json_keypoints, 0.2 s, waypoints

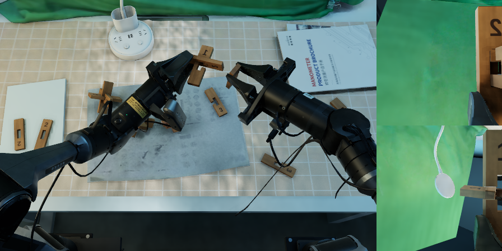R 320 -90 296, 65 71 -27, -76 63 -18, 24. L 365 8 270, 70 -69 16, 4 -18 -98, 25. Camera -21 -4 855, 38 1 -92, 2 -100 0
{"right": {"points": [241.7, -175.2, 328.2, 336.7, -104.0, 300.0, 303.2, -76.2, 292.2]}, "left": {"points": [280.5, 91.6, 251.0, 365.5, 4.1, 247.8, 364.0, 12.3, 291.7]}}

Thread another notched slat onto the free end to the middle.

{"right": {"points": [241.6, -175.3, 328.5, 326.8, -95.8, 298.3, 311.6, -83.3, 294.9]}, "left": {"points": [280.2, 91.7, 250.8, 364.4, 6.0, 259.4, 363.7, 9.7, 279.0]}}
